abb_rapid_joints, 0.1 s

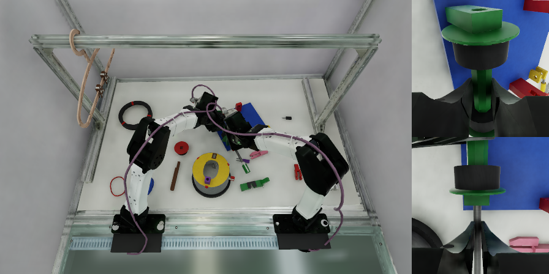R joints 38 100 60 -17 10 13, 328 -73 64, 54 21 -82, 38 -92 1, 10. L joints -33 124 90 -19 3 -63, 429 -30 54, 46 -38 -80, 32 -77 55, 22. Camera -167 16 969, 51 3 -86, -1 -100 -4
T_ROB_R: MoveAbsJ [38.4,99.5,60.4,-16.8,10.1,12.7], vmax, fine, tool0;
T_ROB_R: g_MoveTo 9.8;
T_ROB_L: MoveAbsJ [-33.4,123.9,89.9,-18.7,3.1,-62.5], vmax, fine, tool0;
T_ROB_L: g_MoveTo 21.9;

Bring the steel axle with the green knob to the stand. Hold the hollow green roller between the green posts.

T_ROB_R: MoveAbsJ [38.4,99.6,60.5,-16.9,10.1,12.6], vmax, fine, tool0;
T_ROB_R: g_MoveTo 0.0;
T_ROB_L: g_MoveTo 8.6;
